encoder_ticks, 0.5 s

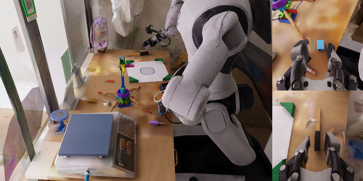R joints 14 -16 -100 -64 3 -26 -59, 293 -622 71, 81 19 -55, 23 -97 0, 36. L joints 25 -36 51 -119 45 35 22, 171 78 75, 42 -77 -49, -89 -46 -4, 40. Camera 245 1013 825, 6 -81 -58, -100 -7 0
2211,1868,916,1315,2081,1748,1382,36,2334,1633,2625,693,2557,2443,2299,40

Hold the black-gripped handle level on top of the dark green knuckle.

2210,1868,916,1315,2081,1748,1382,37,2350,1627,2618,692,2537,2443,2296,40
